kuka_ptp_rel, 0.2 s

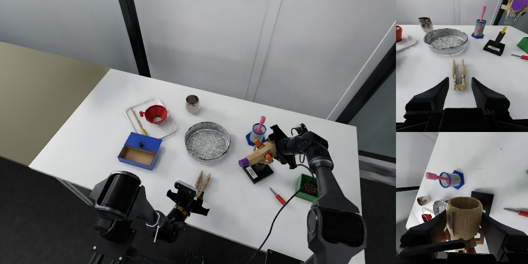R joints 9 102 -78 27 49 37, 419 -165 169, 35 36 -87, -59 -64 -50, 64. L joints -84 104 -26 -85 -57 16, 200 72 61, 84 -12 -53, -14 -99 1, 49. Camera -109 -50 928, 55 19 -82, 33 -95 -1

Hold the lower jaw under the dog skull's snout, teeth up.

R: GRIP(52.1)
L: PTP_REL {A1 -1.54, A2 1.39, A3 -0.33, A4 -1.41, A5 -0.47, A6 -1.28}
L: GRIP(50.0)
